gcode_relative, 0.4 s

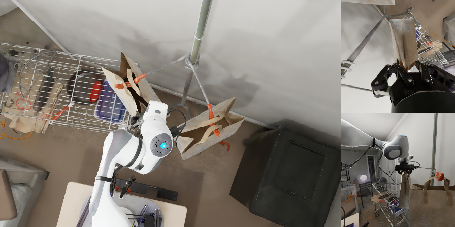R 563 -41 380, 39 33 -86, -68 73 -3, 56. Camera 417 -183 1469, 14 3 -99, 21 -98 0

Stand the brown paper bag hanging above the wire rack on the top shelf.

G91 G1 X-1.9 Y3.9 Z7.5 A1.3 B0.7 C0.0 S16.1
